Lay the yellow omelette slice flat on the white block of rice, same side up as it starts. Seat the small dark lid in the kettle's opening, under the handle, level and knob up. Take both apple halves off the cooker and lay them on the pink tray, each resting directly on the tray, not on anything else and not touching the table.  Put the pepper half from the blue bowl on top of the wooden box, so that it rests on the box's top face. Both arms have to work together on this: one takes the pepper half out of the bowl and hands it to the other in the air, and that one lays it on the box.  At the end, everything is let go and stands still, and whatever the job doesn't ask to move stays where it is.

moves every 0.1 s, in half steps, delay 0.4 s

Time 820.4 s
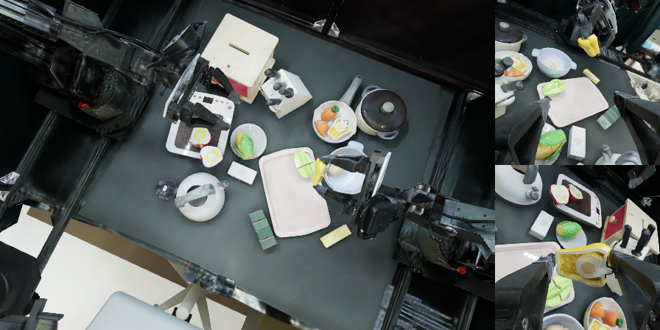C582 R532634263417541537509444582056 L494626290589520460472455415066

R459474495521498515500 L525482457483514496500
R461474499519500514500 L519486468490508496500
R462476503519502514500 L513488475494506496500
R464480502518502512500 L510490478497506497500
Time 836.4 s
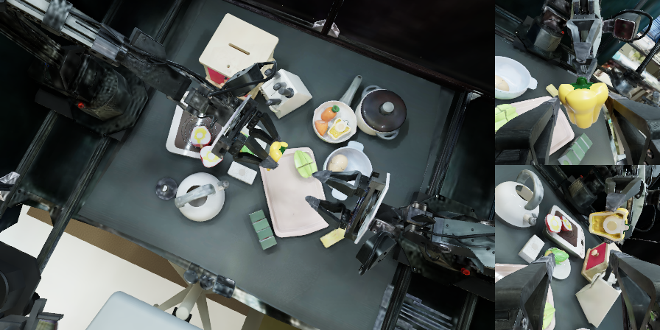C582 R528628254410525535505426567055 L514623270584515448467439428044

R554550469482492473494 L474502567502474521500
R545544477484494476500 L478498557502480514500
R546544474483496475500 L476504558501478519500
R554550469479494470500 L472506568501474523500
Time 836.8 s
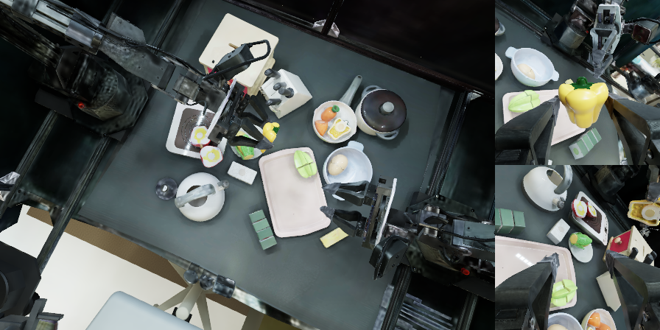C582 R535635249412540527492433574047 L511623279588526460484438424044

R542542476486496476500 L478502552501480517500
R543540478485496474500 L479502554499480518500
R549546473482494468500 L478502561498476520500
R556552468478494462500 L475504571496470526500
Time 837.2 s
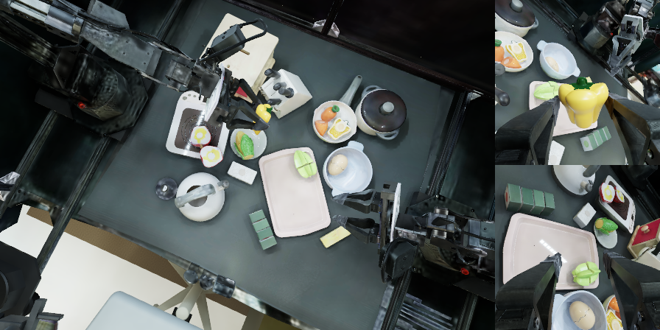C582 R543641244418554518479443579042 L508625289588538473503437422044

R553548467478494462500 L477500575496470528500
R548542469479494461500 L479500569494470528500
R543538473478494462500 L478504568496470528500
R534534477479496461500 L479504565494470528500
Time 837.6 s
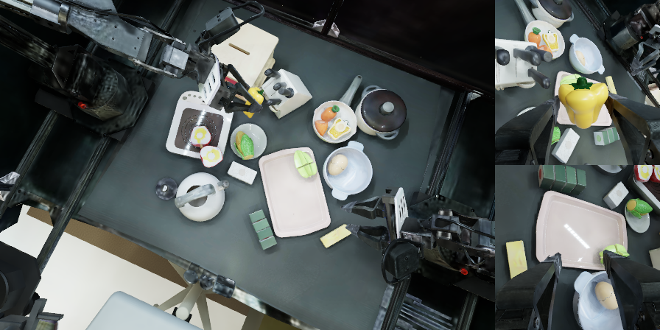C582 R551648239428569509468456584042 L504628300585551485524439425044

R529534481479496461500 L479506563494472528500
R514530486480496463500 L480510560493472529500
R502528488481496465500 L482512560492470532500
R493528494487496475500 L483514557490470532500
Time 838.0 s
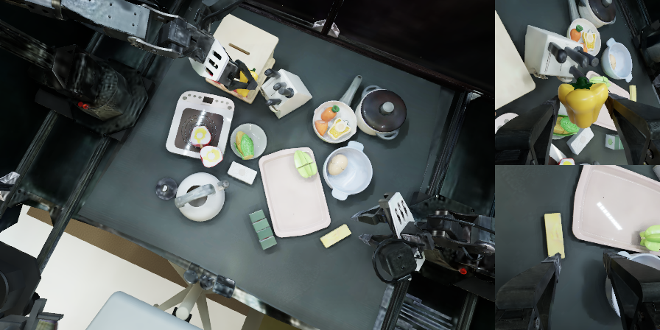C582 R560656233446584496457476587042 L500631312574567498549443434044

R491530493492498486500 L483512557492472532500
R493520494495498493500 L483510553489472531500
R497510497 L482512551489472531500
R497502497 L482512551487472531500
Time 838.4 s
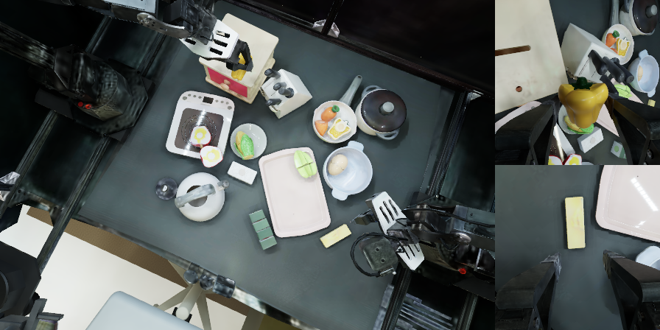C582 R562661231465593485452496587042 L496634322559580507571452448044

L482512551486472530500
L482510551486474530500
L482510551484474530500
L485516541483476533500
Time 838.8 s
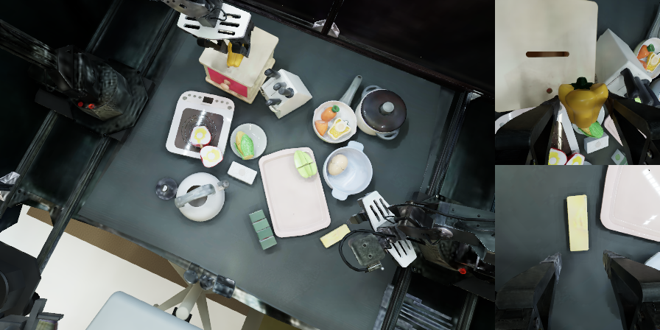C582 R562664230470594483452500588042 L493638331540591509587466464044

L485520532483480533500
L490520517486486528500
L494520507488490524500
L496510502493494514500
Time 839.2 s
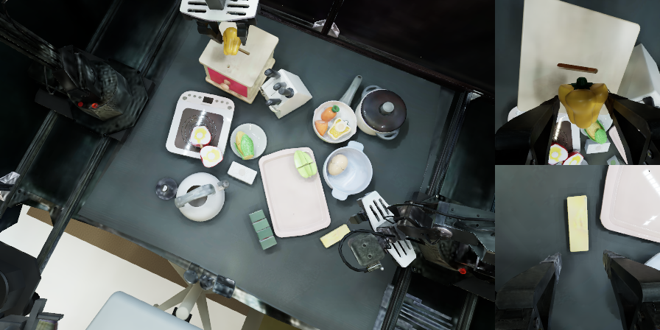C582 R562664230470594483452500588042 L490641340519598505597482481044

L498506501496496506500
L498506501
L498506501
L498502501
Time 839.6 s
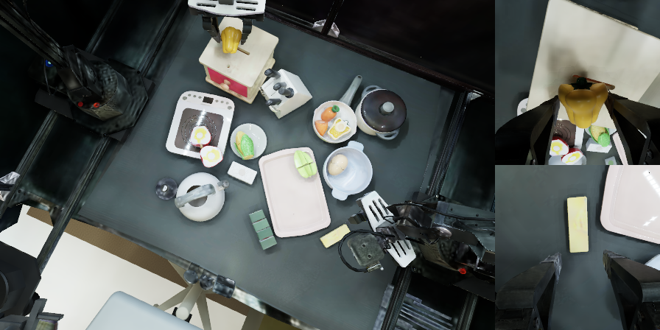C582 R561664230470594483451500587042 L488646343501600497599498490044

L494504500
L493508499
L491508499
L491510499
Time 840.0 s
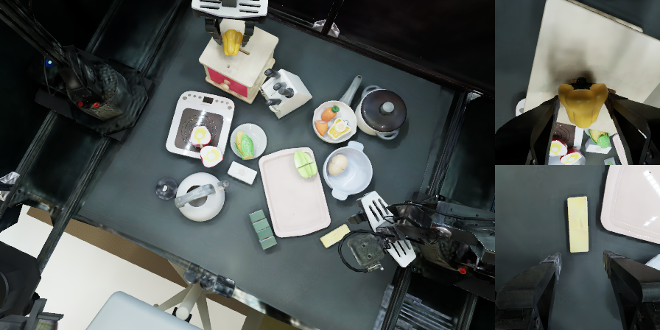C582 R561664230470594482451501587042 L489648343500600495600499491044

L490508498
L490504498
L489500500
L491498499
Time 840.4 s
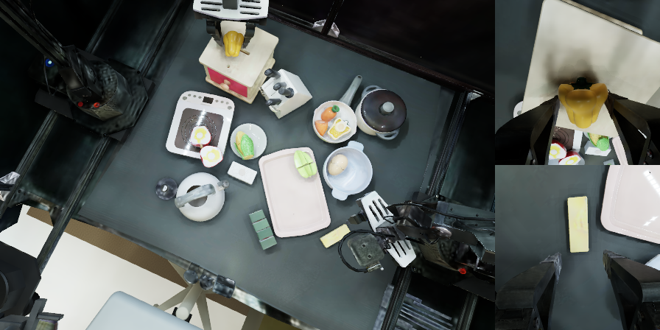C582 R561664230470594482451501587042 L489650343500600495600499491044

L491498499
L490498498
L491496499
L491496499
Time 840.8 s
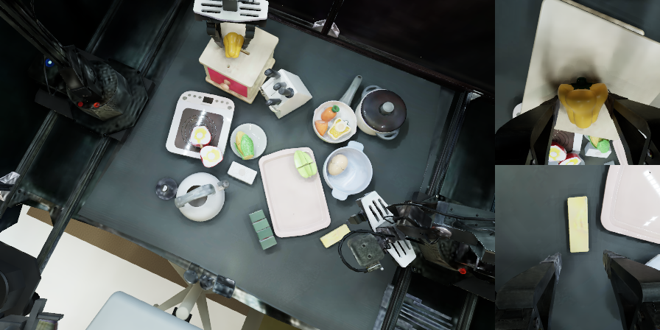C582 R561664230470594482451501587042 L489651343500600495600499491044

L490496498
L491496499
L491496499
L491496499
L491496499
L491496499
L491496499
L491496499
L490498498
L491496499
L490496498
L491496499
L491496499
L491496499
L489498500
L488498498
L491496499
L491498499
L491496499501500502523
L490496498501498502523
L491496499500498500514
L493496499
L491496499
L491496499
L491494499
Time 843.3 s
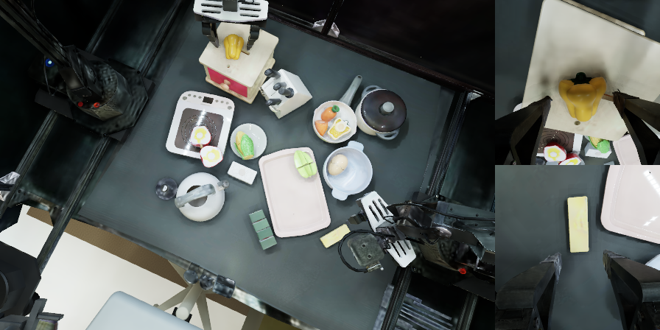C582 R562664230470594482451501587042 L489651343500600495600499492066

L491496499
L494494500
L494478502
L494460500
L493436488502496499500
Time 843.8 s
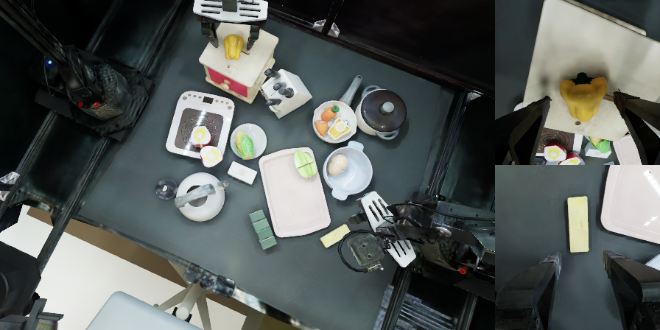C582 R561664230470594482451501587042 L489652343500600495600500492066

L494420474503492497500
L490444450505492496500
L488472425505494496500
L485494413503494497500
L484498442
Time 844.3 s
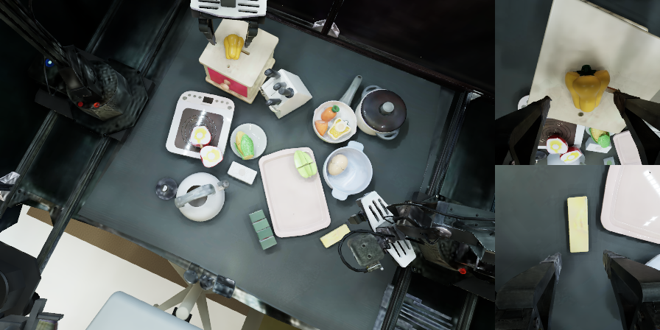C582 R561664230470594482451501587042 L488647342498600494600502494066

L483500444504498498500
L481502434504494498500
L479504418504494498500
L482502440
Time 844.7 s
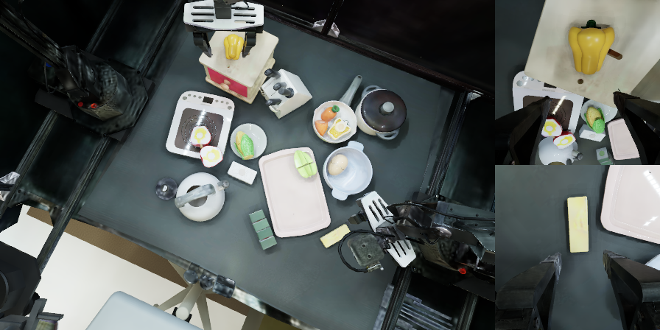C582 R561664230470594482451501587042 L486643331499600496600501500066

L482504442502498499500
L480506437502494499500
L477508419502494499500
L482502440
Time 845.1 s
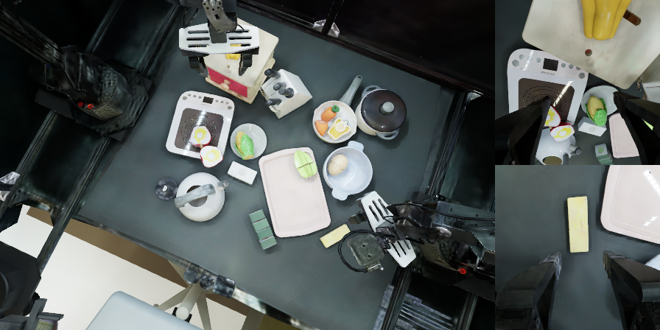C582 R561664230470594482451501587042 L484644320499600497600501505066

L481504443502498499500
L478506438502492499500
L476508421504494498500
L481504443
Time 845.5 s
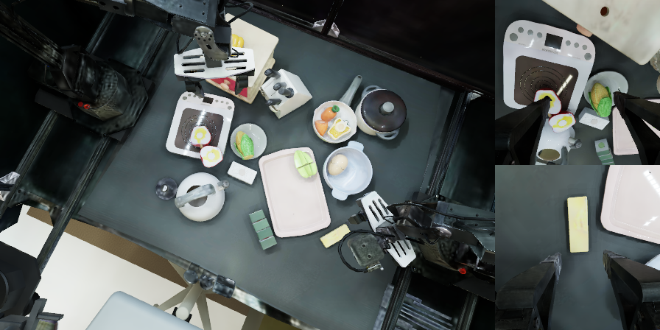C582 R561664230470594482451501587042 L482646309499600497599501510066

L480506446502498499500
L479510439502494499500
L476512426503494501500
L479510444
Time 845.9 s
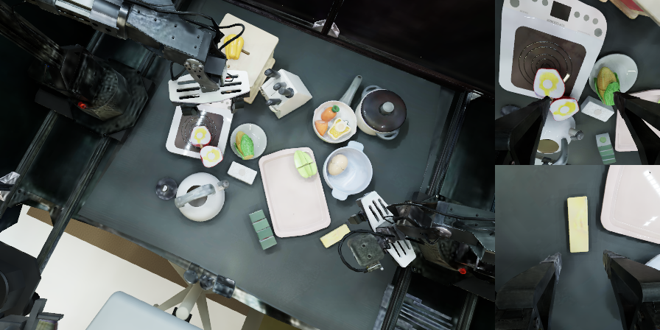C582 R561664230470594482451501587042 L480648297499600498599501515066

L482514456503498501500
L488516462503496501500
L488518460
L488516466503498501500
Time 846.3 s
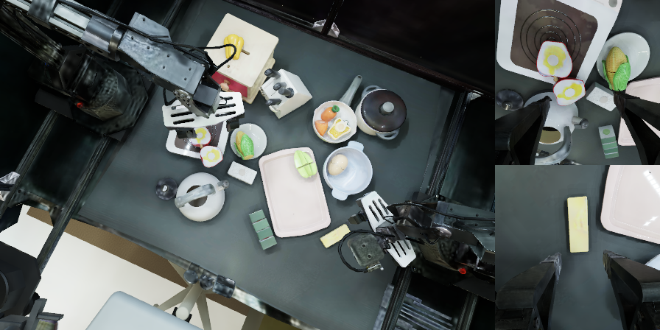C582 R561664230470594482451501587042 L477649287500600499598500520066

L488512472
L490508480
L494510490
L496512495
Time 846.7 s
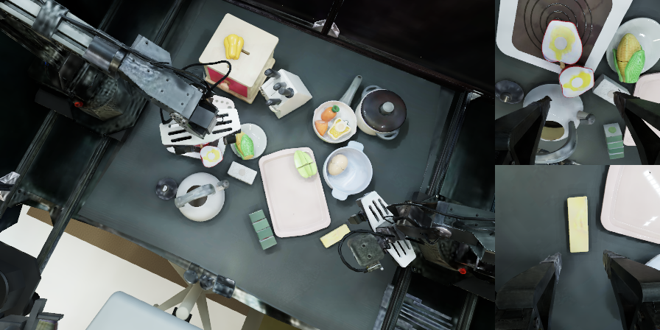C582 R561664230470594482451501587042 L476652280499600500597501523066

L495514498
L491518499503500501500
L490520502
L487516501
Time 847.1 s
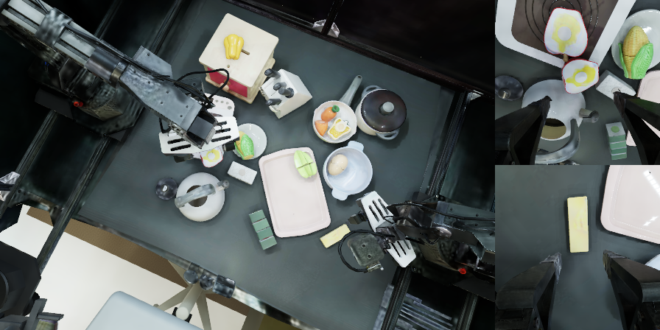C582 R561664230470594482451501587042 L475654277499600500597501524066

L487510501
L489504500
L489504500
L489504500
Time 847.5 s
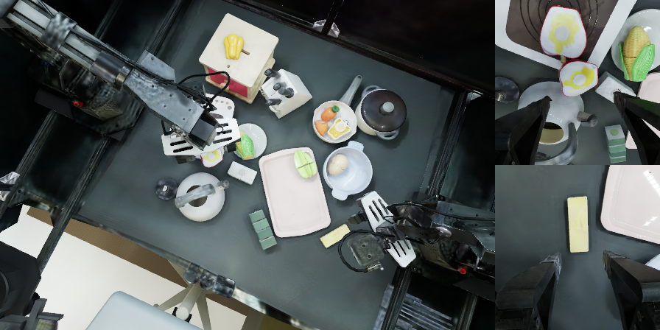C582 R561664230470594482451501587042 L476656277500600500597500525066

L489502500
L489504500
L489504500
L489504500
L489502500
L489502500
L489502500
L489502500
L489504500
L489502500
L489502500
L489502500
L489502500
L489502500
L489502500
L489502500
L491502499
L489504500
L489502500
L489502500
L489504500
L489516500
L491528499
L491538499
L489540500
L491532499
L491526499
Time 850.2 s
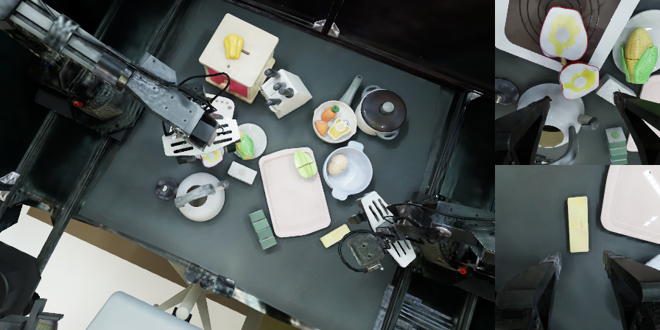C582 R561664230470594482451501587042 L476658277500600500597500525066

L490522502
L489522500
L489518500
L487518501
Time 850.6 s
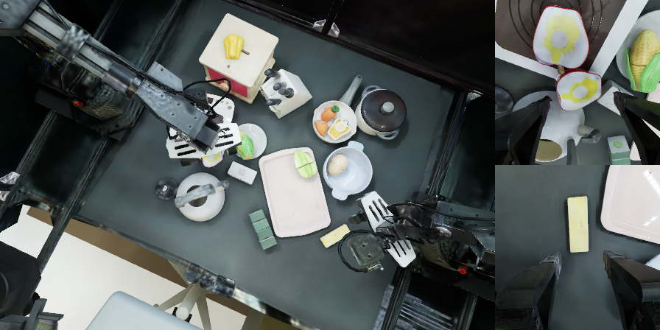C582 R561664230470594482451501587042 L476664277500600500597500525066

L489516500
L489518500
L488514503
L487510501
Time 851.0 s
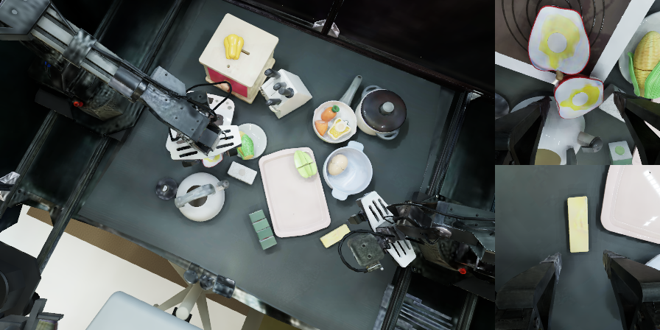C582 R561664230470594482451501587042 L476667277500600500597500525066

L489504500
L489502500
L489502500
L489502500
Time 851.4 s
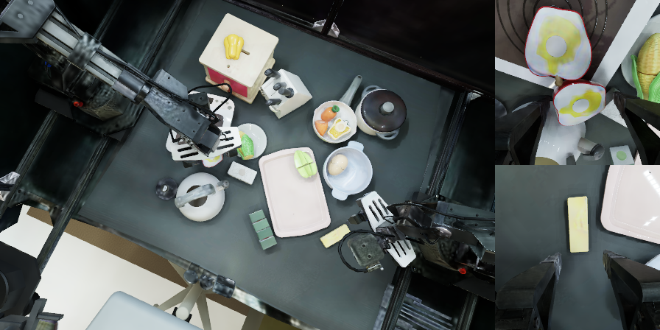C582 R561664230470594482451501587042 L476669277500600500597500525066

L489502500
L490502502
L490502502
L490502502
L489502500
L488504503
L489500500
L491500499
L491500499
L493498499
L491500499
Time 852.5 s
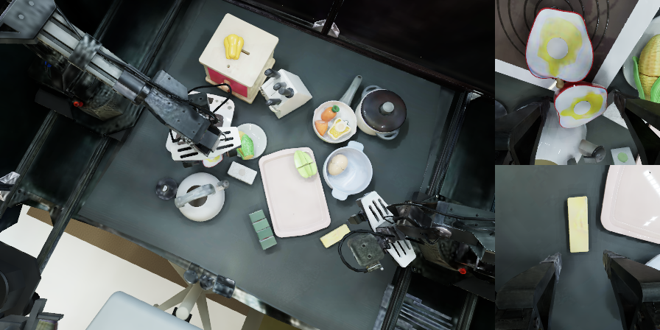C582 R561664230470594482451501587042 L476670277500600500597500524066

L493500499
L493500499
L493500499
L491500499
L493500499
L494500500
L493500499
L493500499
L493500499
L493500499500500500495
L493500499500500500495
L494498500500500500492
L492500501501502502492
L494498500500500500492
L493498499501500502492
L493498499501502502492
L493498499500500500492
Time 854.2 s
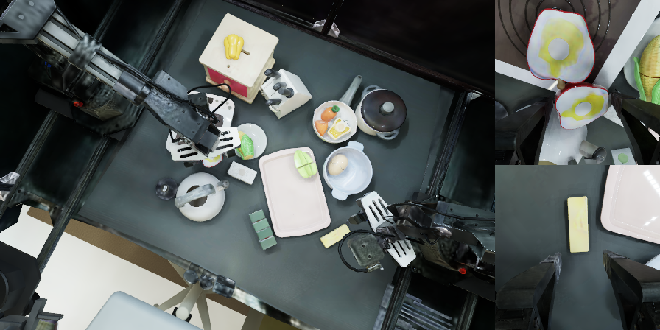C582 R561664230470594482451501587042 L476670277500600500597500525058

L493498499500502500492
L495498498500502500495
L494498500500502500495
L494480500501502502506
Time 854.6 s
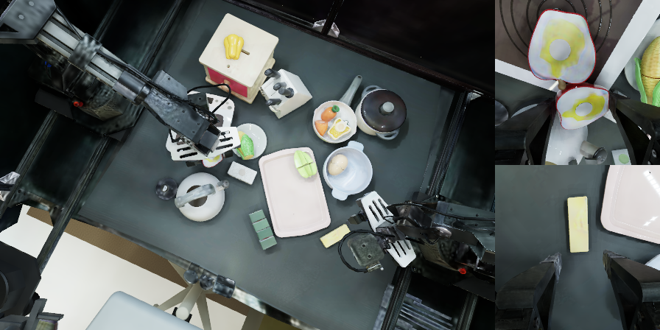C582 R561664230470594482451501587042 L475670277499600500597501525049

L493462499500504500500
L518446486500518500500
L544436466498532496500
L560446456498536496500
